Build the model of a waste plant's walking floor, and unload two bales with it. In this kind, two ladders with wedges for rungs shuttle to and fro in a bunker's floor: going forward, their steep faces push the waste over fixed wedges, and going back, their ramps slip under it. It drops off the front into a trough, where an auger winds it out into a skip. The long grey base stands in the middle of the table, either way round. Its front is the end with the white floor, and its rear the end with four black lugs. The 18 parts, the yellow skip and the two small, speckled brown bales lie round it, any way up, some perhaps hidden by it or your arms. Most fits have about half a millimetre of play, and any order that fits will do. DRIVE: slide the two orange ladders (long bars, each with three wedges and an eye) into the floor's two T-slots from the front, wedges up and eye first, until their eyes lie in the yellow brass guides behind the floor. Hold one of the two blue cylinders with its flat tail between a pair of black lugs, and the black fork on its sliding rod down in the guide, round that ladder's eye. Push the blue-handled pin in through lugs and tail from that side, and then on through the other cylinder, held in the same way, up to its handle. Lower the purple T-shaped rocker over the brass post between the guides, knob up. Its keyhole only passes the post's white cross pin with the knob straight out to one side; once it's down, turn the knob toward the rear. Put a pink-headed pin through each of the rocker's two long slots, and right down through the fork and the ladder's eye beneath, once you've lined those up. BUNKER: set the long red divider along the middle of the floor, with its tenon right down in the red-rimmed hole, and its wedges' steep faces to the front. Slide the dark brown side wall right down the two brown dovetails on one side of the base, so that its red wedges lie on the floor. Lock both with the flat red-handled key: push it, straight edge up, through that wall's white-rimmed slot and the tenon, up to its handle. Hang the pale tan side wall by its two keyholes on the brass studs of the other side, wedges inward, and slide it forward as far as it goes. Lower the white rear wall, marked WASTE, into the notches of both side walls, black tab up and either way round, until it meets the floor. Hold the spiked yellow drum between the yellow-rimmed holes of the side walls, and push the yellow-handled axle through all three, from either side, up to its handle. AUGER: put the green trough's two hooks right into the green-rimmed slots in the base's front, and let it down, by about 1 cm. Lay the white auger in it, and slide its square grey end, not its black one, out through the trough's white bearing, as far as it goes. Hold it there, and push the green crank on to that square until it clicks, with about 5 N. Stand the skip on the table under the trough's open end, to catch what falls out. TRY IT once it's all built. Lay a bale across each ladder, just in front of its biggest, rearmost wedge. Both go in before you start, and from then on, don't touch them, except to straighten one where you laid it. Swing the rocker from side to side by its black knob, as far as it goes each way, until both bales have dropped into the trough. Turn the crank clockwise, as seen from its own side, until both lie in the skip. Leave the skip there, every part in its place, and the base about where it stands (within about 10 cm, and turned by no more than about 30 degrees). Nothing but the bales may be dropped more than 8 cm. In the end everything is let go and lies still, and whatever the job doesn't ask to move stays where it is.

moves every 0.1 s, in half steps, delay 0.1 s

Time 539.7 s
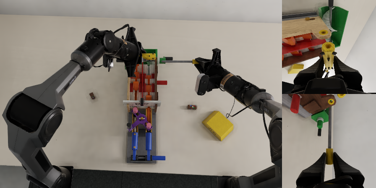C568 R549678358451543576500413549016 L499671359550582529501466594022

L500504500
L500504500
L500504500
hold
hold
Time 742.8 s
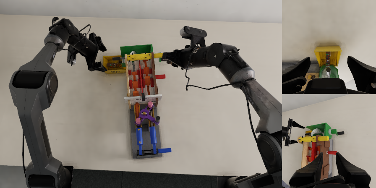C568 R524668353458580542590543509029 L458701373546589501496501600089

R500498496
R500498496
R500500496
hold
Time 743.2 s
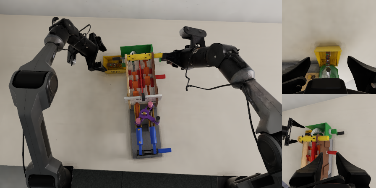C568 R524668353458580542590542510029 L458701373546589501496501600089

hold
hold
hold
hold
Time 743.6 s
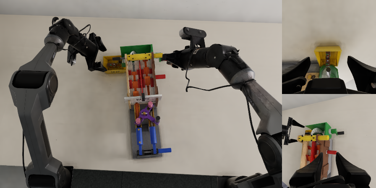C568 R524668352458580543590541511029 L458701373546589501496501600089

L510514497
L518526497
L520530499
L520532499
L518528499502498500500
L514526499
